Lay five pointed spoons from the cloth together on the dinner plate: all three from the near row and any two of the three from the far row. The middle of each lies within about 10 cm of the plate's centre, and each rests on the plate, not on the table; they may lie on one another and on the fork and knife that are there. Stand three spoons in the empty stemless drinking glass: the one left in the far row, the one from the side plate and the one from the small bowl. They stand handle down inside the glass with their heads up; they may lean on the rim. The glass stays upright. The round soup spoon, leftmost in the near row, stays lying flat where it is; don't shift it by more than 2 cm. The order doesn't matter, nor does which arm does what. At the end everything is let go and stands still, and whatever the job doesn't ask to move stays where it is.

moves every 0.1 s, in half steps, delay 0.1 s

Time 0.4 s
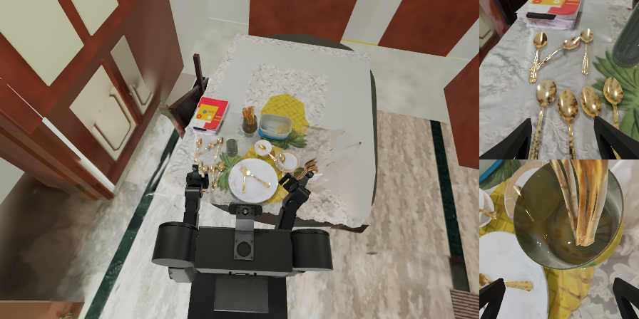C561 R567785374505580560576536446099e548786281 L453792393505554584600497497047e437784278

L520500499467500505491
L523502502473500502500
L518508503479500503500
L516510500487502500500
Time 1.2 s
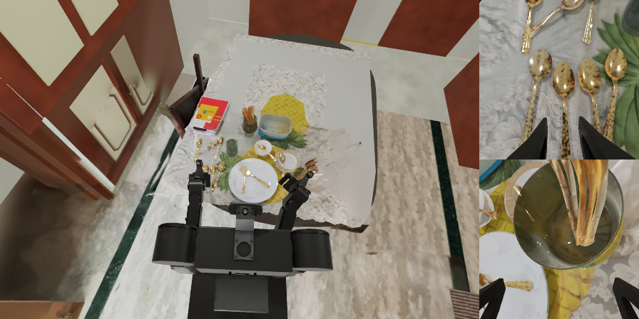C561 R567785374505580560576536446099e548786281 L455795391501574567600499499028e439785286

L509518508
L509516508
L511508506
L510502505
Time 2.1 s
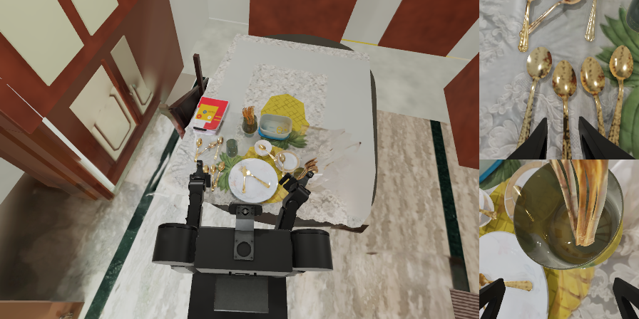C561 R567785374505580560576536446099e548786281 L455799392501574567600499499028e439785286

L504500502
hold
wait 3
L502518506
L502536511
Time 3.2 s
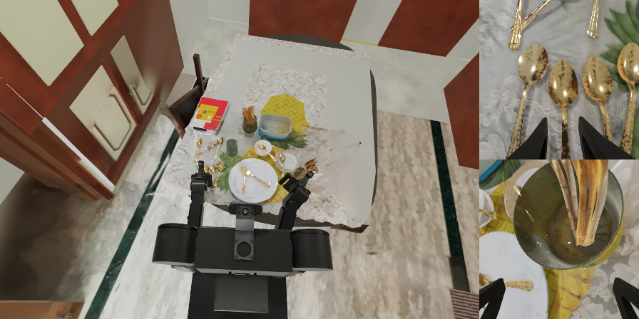C561 R567785374505580560576536446099e548786281 L456807396501574567600499499028e440785288

L502524506
L501516504
L501510502
L501506502
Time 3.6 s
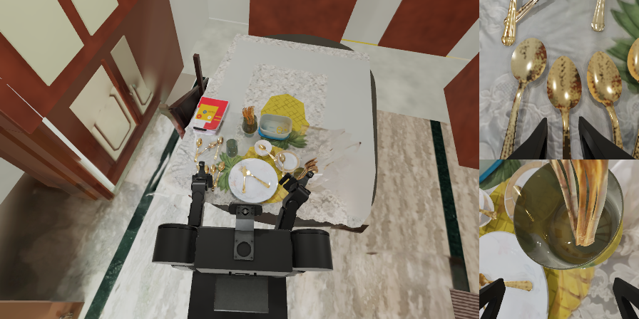C561 R567785374505580560576536446099e548786281 L456810397501574567600500499028e440785288

L501504502500500497472
L501504502500500497472
L501502502500500500486
L500502500500500500492e490498504
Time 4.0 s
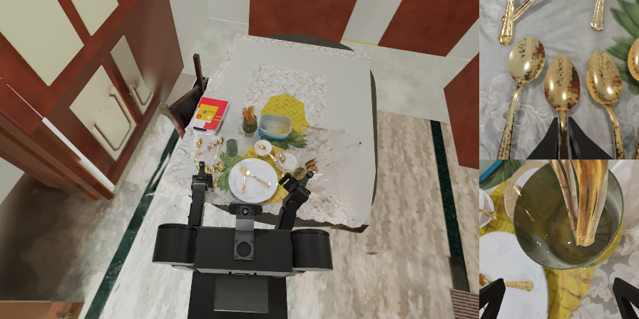C561 R567785374505580560576536446099e548786281 L456811397502574567600499498009e440785289

L499488496500500500492e489498499
L498474491500502500492
L490454488
L490440488
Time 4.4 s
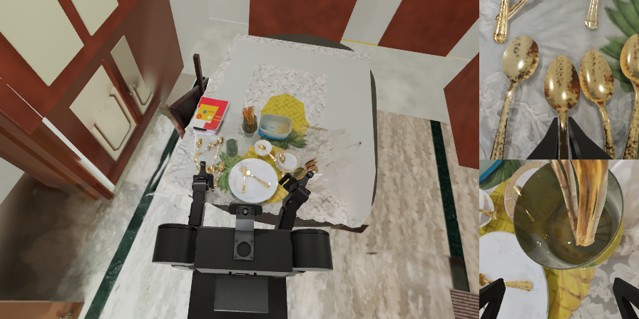C561 R567785374505580560576536446099e548786281 L458808396503576565600498498009e440785289

L491436492
L490442495
L489464496
L489482499
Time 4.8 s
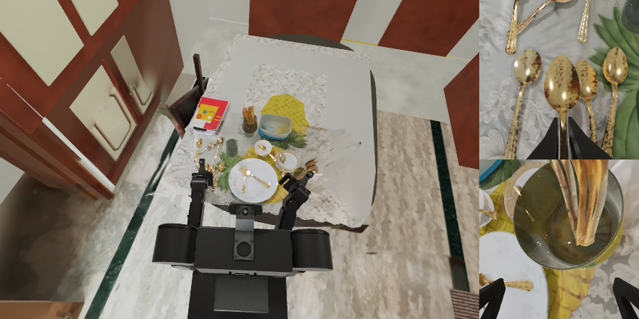C561 R567785374505580560576536446099e548786281 L458799395504575566600497497009e440785289

L489494499
L489496499
L487496498
L487496498
L492496497
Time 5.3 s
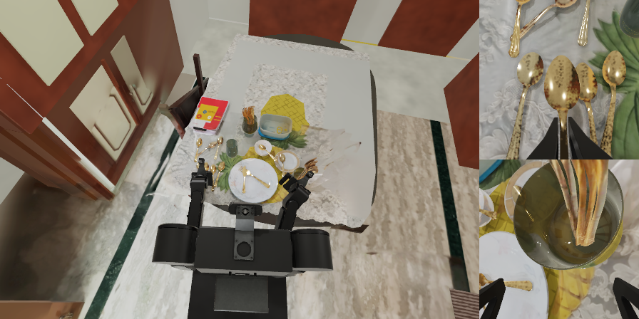C561 R567785374505580560576536446099e548786281 L457798395503575566600498498009e439784289

L496498498
hold
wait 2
L527500503499496493492
L556500507500494487492
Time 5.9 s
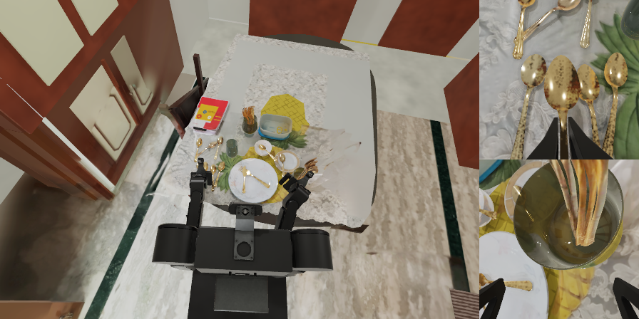C561 R567785374505580560576536446099e548786281 L456798395502574567600498499009e440785289

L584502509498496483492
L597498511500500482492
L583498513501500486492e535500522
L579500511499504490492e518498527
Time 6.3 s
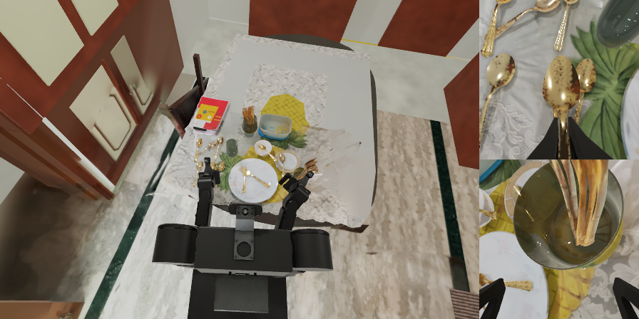C561 R567785374505580560576536446099e548786281 L471797396508573568599486503000e449785291

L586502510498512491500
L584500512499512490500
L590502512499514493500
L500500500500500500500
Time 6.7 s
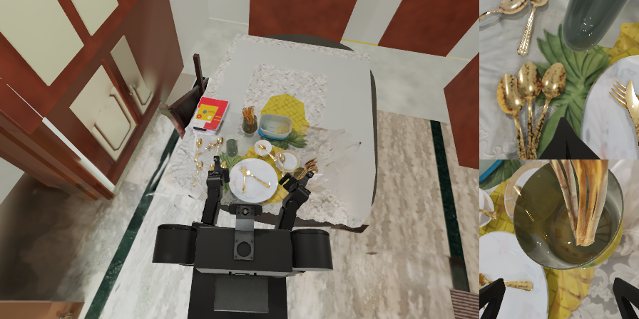C561 R567785374505580560576536446099e548786281 L485797398515573567598483496000e452785295

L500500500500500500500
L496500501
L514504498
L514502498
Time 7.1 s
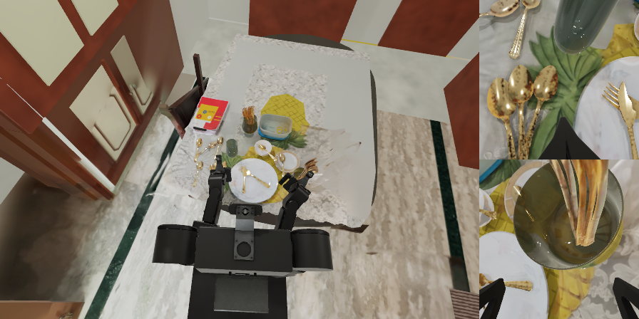C561 R567785374505580560576536446099e548786281 L483796399514572567599484497000e453785296

L513504497
L496498498491500502514
L476490500484496509509
L458484507480492517514
L458478515479492518505e464486563
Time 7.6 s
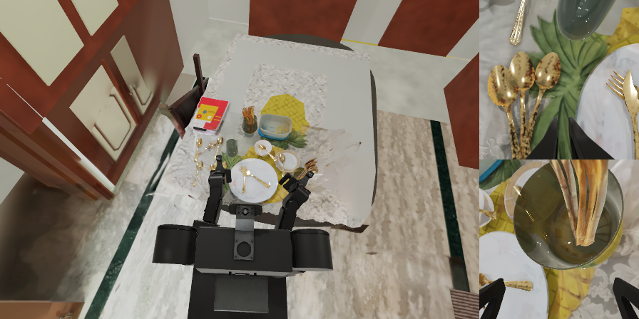C561 R567785374505580560576536446099e548786281 L482797396511580559599487499011e452785297

L469484513489496512500e460488548
L472496511492498515500
L477512501483494514500
L487512503489498509500
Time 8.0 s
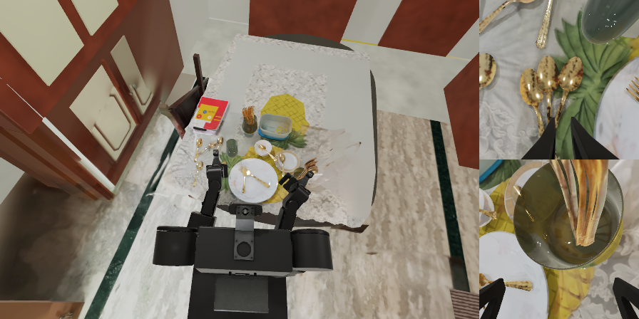C561 R567785374505580560576536446099e548786281 L475796397500587549600497505014e448783306

L495506512
L497512508e484496512
L497520505e482496510
L492518507
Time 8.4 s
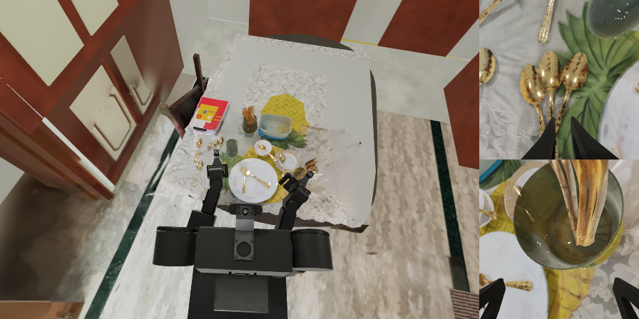C561 R567785374505580560576536446099e548786281 L475797398499587549600498505014e447782307

L494516508
L498516507
L497512505
L497506503
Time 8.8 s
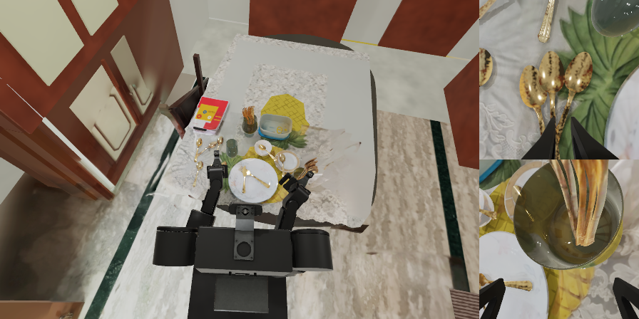C561 R567785374505580560576536446099e548786281 L475800399499587549600499505014e446782308

L497500503
L497500503
L497500503
L497500503
L497500503
L497500503
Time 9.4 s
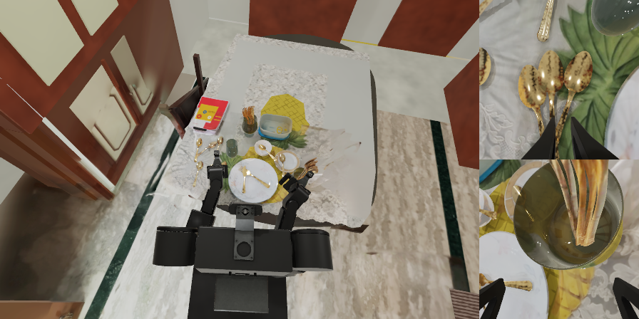C561 R567785374505580560576536446099e548786281 L475800399499587549600499505014e446782308

hold
hold
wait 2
L491508505
L487514509
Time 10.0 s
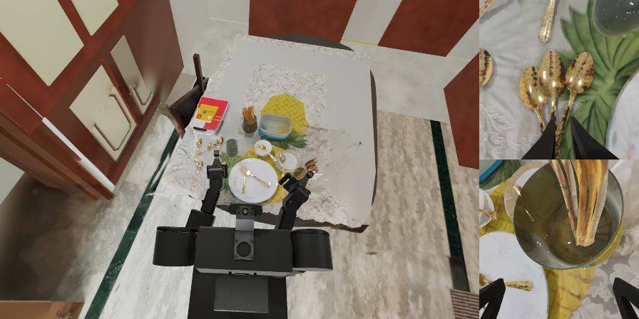C561 R567785374505580560576536446099e548786281 L475800400499587549600498505014e446782308

L481516509
L485512507498498501500
L490512506
L494512505
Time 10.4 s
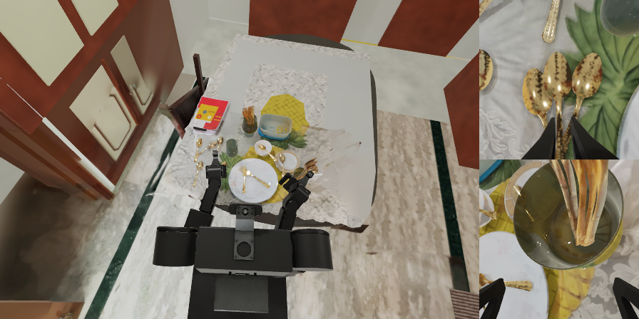C561 R567785374505580560576536446099e548786281 L473803401498587548600499505014e444782308

L495516504e490498506
L495518504498498501500e490496506
L494510502
hold
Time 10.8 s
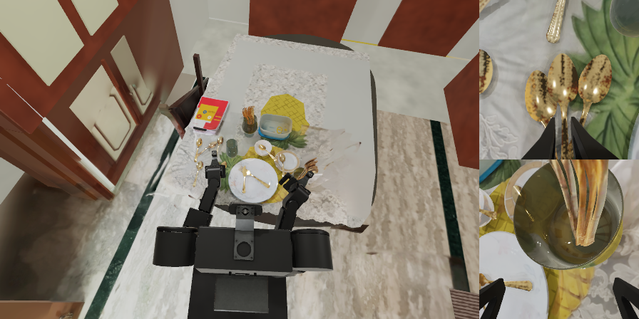C561 R567785374505580560576536446099e548786281 L472805402498588548600499506014e443781309

hold
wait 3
L503506503
L502514506
L501520504
